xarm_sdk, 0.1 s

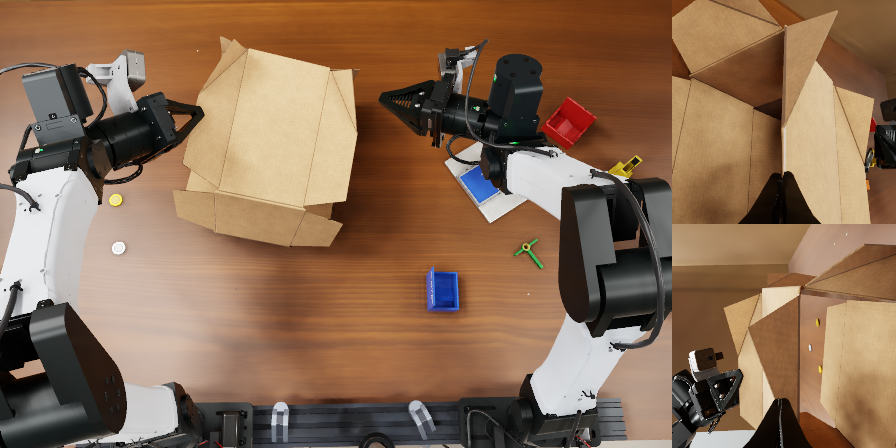R 454 -55 171, 36 92 -17, -7 -16 -98, 0. L 413 217 210, 57 -63 -52, -6 -66 74, 3. Camera 32 32 908, 30 -1 -95, -2 -100 0
right.set_servo_cartesian([453.8, -54.8, 171.5, -99.9, 0.6, -21.7])
right.set_gripper_position(0)
left.set_servo_cartesian([413.1, 217.4, 209.8, 124.8, -24.8, 25.8])
left.set_gripper_position(26)

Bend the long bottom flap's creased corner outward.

right.set_servo_cartesian([453.6, -54.7, 171.5, -99.9, 0.6, -21.7])
left.set_servo_cartesian([433.2, 224.3, 203.7, 123.3, -27.4, 13.1])
left.set_gripper_position(0)
